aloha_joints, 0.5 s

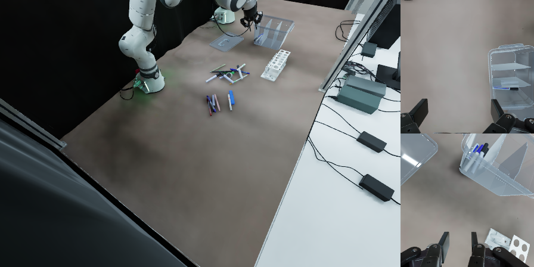R joints 9 29 48 -107 -27 150 -52, 428 69 233, 16 39 -90, 84 43 34, 34. L joints 5 -1 -9 -90 4 88 1, 550 524 478, -1 7 -100, -7 -99 -7, 88. Camera 854 -1146 862, -34 44 -83, 83 55 -6
[0.089, -0.015, -0.150, -1.564, 0.073, 1.543, 0.020, 1.00, 0.154, 0.506, 0.842, -1.860, -0.470, 2.609, -0.916, 0.39]

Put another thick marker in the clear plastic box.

[0.089, -0.015, -0.150, -1.564, 0.073, 1.543, 0.020, 1.00, -0.338, 0.325, 1.127, -2.091, -0.320, 2.335, -1.717, 0.39]
